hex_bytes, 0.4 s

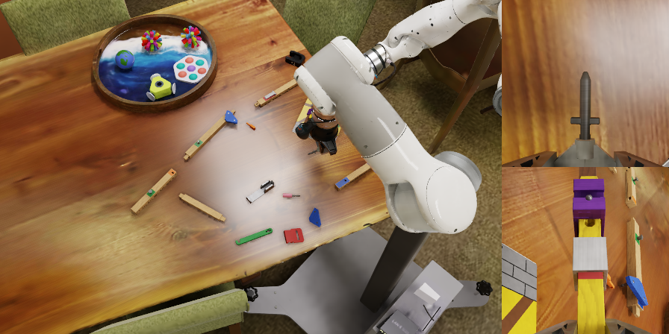R 220 1107 917, -83 36 -42, -49 -83 25, 12. L 206 1140 748, 3 100 3, -29 -2 96, 27. Camera 1204, 0 86 51, 100 0 0

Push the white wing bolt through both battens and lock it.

80D7E97FE84A7D0983FFF7F08D87467B66267B6FFF
